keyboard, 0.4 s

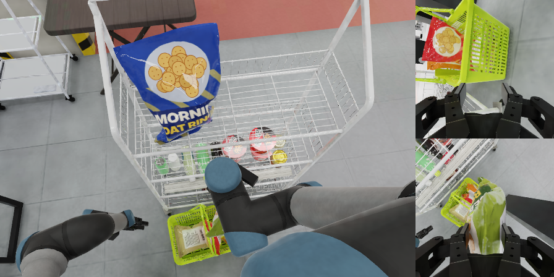R 69 812 157, 13 99 -3, 79 -12 -60, 43. L -329 1452 176, 84 53 -7, -53 81 -23, 50. Camera 1651, 0 91 42, 100 -1 0

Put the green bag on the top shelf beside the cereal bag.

R> d10 r18 w4 e3 L> x1
